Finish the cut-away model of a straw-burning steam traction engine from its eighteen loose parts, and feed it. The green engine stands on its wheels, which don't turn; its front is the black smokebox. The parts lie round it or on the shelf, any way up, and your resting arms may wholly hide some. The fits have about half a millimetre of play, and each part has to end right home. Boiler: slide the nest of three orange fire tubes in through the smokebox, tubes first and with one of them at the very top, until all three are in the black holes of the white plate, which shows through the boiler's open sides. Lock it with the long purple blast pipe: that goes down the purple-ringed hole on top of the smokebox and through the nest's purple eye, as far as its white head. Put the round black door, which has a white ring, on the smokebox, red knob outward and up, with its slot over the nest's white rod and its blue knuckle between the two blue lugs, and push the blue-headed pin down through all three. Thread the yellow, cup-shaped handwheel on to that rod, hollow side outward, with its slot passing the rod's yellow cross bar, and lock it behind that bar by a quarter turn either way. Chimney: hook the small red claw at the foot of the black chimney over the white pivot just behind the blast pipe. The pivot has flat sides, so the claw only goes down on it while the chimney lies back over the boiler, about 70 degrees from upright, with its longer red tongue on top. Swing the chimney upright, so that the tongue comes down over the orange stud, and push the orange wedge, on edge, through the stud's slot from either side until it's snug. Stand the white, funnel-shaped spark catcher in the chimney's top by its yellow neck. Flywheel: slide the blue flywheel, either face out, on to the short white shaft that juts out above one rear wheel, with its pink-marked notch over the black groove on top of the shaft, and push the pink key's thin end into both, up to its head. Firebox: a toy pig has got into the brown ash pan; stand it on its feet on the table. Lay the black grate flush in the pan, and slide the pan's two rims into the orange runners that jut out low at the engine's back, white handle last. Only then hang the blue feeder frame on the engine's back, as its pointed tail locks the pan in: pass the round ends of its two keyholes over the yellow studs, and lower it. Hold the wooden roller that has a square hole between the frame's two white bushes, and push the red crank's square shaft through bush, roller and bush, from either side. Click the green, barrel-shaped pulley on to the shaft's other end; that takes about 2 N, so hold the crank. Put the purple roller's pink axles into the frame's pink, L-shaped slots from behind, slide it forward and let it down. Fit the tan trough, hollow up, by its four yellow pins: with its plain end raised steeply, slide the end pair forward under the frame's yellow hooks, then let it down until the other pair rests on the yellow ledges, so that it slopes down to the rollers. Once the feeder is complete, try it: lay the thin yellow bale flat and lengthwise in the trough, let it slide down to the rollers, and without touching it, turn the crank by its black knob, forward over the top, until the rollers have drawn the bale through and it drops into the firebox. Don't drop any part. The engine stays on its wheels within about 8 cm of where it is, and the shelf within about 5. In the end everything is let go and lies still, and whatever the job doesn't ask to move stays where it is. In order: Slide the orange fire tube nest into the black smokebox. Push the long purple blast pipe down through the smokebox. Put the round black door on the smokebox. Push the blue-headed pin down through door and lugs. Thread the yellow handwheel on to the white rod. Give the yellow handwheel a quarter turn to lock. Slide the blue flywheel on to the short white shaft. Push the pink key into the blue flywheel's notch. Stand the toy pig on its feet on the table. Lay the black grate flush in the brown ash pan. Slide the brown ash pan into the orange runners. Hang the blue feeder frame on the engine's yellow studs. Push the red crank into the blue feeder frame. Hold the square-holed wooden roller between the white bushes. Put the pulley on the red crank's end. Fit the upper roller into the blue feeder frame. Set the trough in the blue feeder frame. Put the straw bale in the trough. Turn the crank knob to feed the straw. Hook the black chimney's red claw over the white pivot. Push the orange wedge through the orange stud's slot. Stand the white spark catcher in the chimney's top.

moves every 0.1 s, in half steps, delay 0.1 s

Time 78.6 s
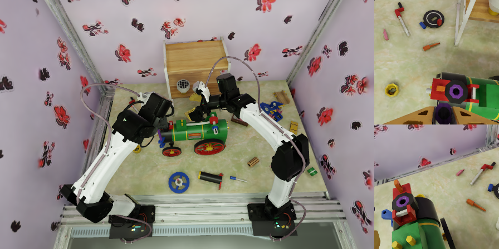C558 R495669380407537509516518597094 L467656359492571570599496516013

R486504480497484502500 L514436536538500501490
R493500483497488502500 L519436535538502501490
R493502483496488500500 L519440535538502501490
R494502485496488500500 L518444534537502499490
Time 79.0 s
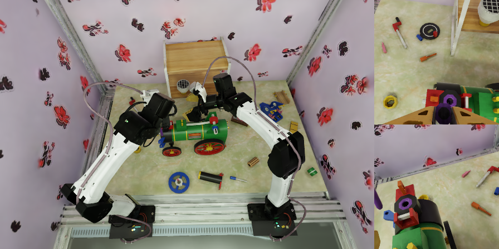C558 R495669379407537506514518597094 L470653361492566575599498512013

R492502486496490500500 L517446532537502499490
R493504488496492500500 L515446529537500499490
R495508491496494500500 L512444525538500498490
R497506495 L509438523537500497490
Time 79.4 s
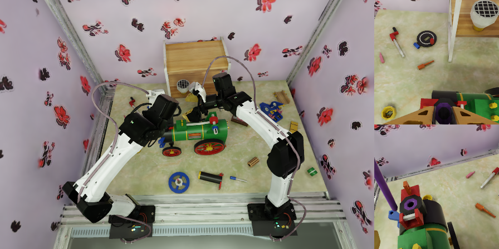C558 R494669378407536502510519598094 L473655364492562578600503508013

L508432521538500494490
L503432517536498490490
L500436516533496490490
L498442517532494488490
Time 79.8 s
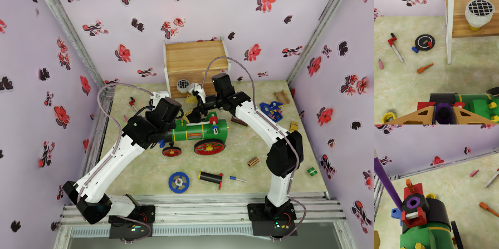C558 R494670377407536501509520598094 L474656364493561579600506504013

L497442518531492489490
L497440518530492487490
L495434519531492486490
L495434519531492486490
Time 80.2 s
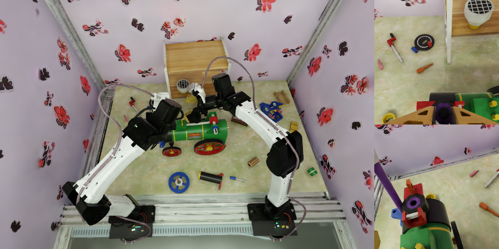C558 R494669377407536501509520598094 L474657363493561579600506503013

L495434519531492486490
L495434519531492486490
L498436520530492487490
L498440520528490488490
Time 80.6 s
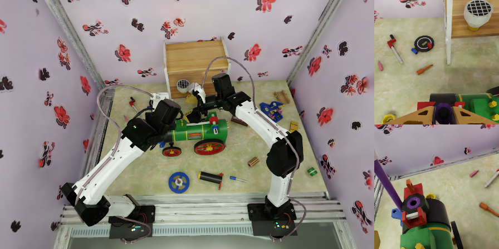C558 R494669377407536501509520598094 L473655363494558581600506504013

L502450522523492489490
L505460520519494489490
L508466518516496488490
L513472513512500488490
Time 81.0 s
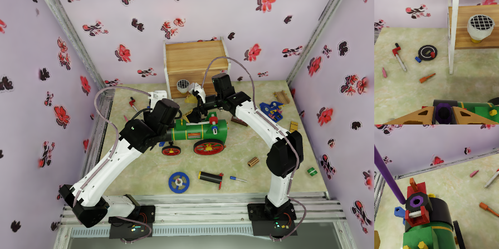C558 R494669377407536501509520598094 L472652365491552585600505508013

L512480509508502490490
L509496499500504496490
L505514492491504501490
L501520490489504504490
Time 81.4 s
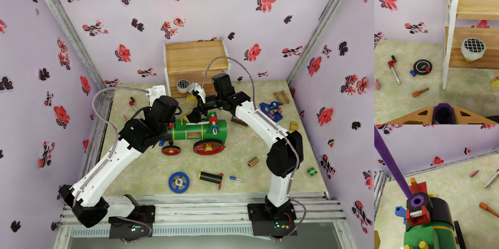C558 R494669377407536501509520598094 L474646367493545589600498509013

L501522490489504504490
L501526490487504505490
L501524490489504504490
L500520493490504503490
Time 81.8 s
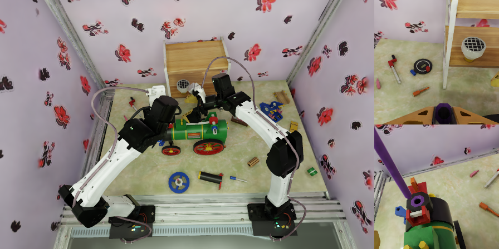C558 R494669377407536501509520598094 L474647367493547588600499509013

L502514496494502501490
L502508499
L503504501
hold
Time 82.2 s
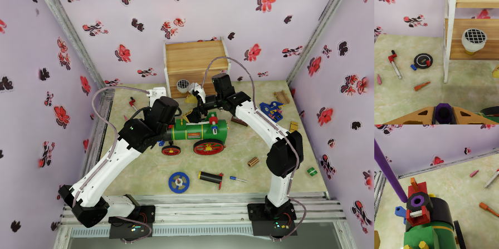C558 R494669377407536501509520598094 L474649366494550587600500507013

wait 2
R510492497500504500500
R519486496502506499500
R532470479505512501500
R542454461511516503500
R549444441515526505500
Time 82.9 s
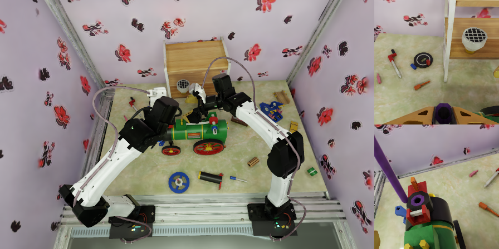C558 R495669376407536502510520598094 L474649366493550586600500507013

R550436438519532509500
R543454435518538510500
R534472436515542510500
R524492442513546511500
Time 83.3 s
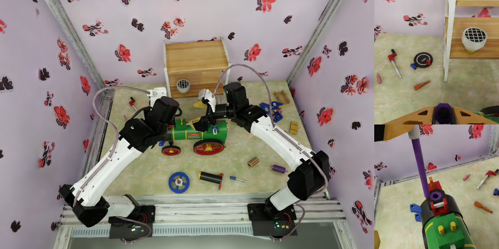C558 R502662362407532519523511597094 L474649366493550586600500507013

R520500451512548512500
R513504462514550515500
R508506470516552519500
R497512476517550520500
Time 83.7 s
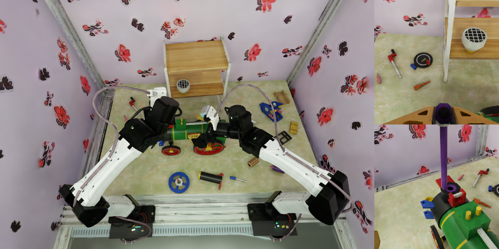C558 R502665349410528534537507593094 L474649366493550586600500507013

R491516480516550523500
R481524491513542522500
R478526499510534522500
R483518510508528518500
